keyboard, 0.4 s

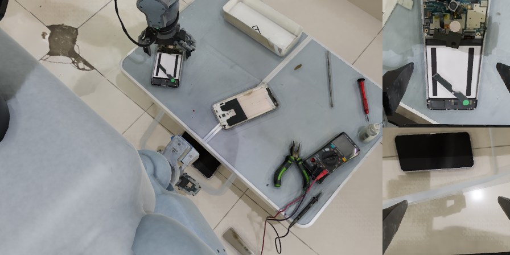R -21 1011 270, 22 94 25, 72 1 -69, 101. L -57 841 527, 1 100 8, 99 -1 -11, 92. Camera 1126, 0 93 37, 100 0 0

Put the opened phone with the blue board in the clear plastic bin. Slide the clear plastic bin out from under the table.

R> d25 f35 w29 i9 l8 L> f9 x33
